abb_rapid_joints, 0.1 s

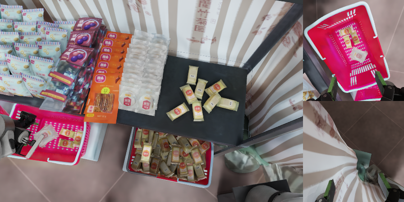R joints -8 -52 -25 -153 -8 128 -27, 346 -506 813, 46 1 -89, 4 -100 1, 88. L joints 110 25 -70 -150 50 155 120, 384 515 486, 11 -1 -99, -83 54 -10, 79. Camera 154 87 1320, 33 -5 -94, -15 -99 0
T_ROB_R: MoveAbsJ [-8.4,-51.8,-25.2,-152.5,-7.8,127.9,-26.6], vmax, fine, tool0;
T_ROB_R: g_MoveTo 87.5;
T_ROB_L: MoveAbsJ [109.9,25.3,-69.9,-150.0,50.0,155.3,120.1], vmax, fine, tool0;
T_ROB_L: g_MoveTo 79.2;

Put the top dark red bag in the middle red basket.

T_ROB_R: g_MoveTo 87.6;
T_ROB_L: MoveAbsJ [122.2,26.1,-84.1,-152.2,45.8,151.9,126.7], vmax, fine, tool0;
T_ROB_L: g_MoveTo 78.7;
